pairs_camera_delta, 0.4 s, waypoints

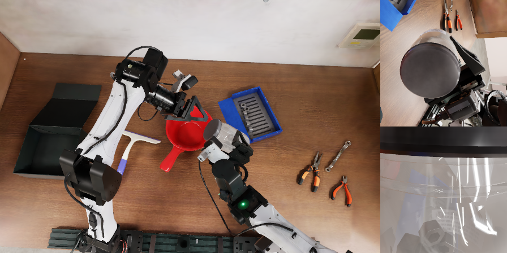R 127 46 766, 11 -73 67, 57 -50 -65, 80. L 16 -26 695, 80 43 43, 46 2 -89, 94. Camera 901, 1 -38 -92

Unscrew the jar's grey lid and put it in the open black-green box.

R: position x=+0 y=-7 z=-9 rotation rx=+1.5 ry=-0.3 rz=+0.7 grip=-42 | L: position x=+2 y=+0 z=+5 rotation rx=-0.6 ry=+0.6 rz=-0.2 grip=+1
